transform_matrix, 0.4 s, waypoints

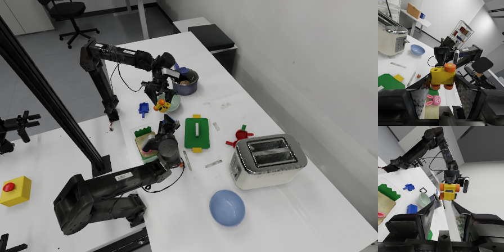R 220 -79 234, 15 99 7, 51 -14 85, 38. L 235 -19 261, -22 -94 -24, -84 5 54, 54. Camera 123 -568 798, 24 58 -78, 92 -39 0
right matrix: -0.849 0.508 0.148 0.220 0.089 -0.139 0.986 -0.079 0.521 0.850 0.073 0.234; gripper: 0.038
left matrix: 0.500 -0.838 -0.218 0.235 -0.324 0.052 -0.945 -0.019 0.803 0.543 -0.245 0.261; gripper: 0.054

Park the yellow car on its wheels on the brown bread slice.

right matrix: -0.849 0.489 0.203 0.221 0.056 -0.297 0.953 -0.083 0.526 0.820 0.225 0.248; gripper: 0.039
left matrix: 0.496 -0.842 -0.214 0.235 -0.320 0.052 -0.946 -0.019 0.807 0.538 -0.243 0.263; gripper: 0.014
